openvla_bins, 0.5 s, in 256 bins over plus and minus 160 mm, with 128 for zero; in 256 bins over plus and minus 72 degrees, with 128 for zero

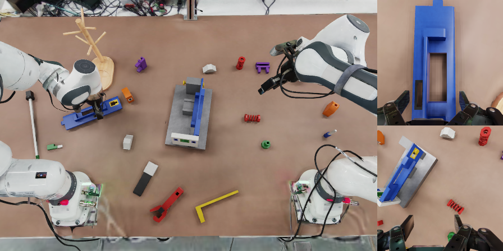R 305 -140 865, -34 33 88, 82 -36 45, 70. L -451 -76 1112, -24 40 88, -41 -87 29, 85. Camera 1039, 0 -34 -94

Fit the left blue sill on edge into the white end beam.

128 128 128 128 128 128 209 129 128 127 128 128 128 243
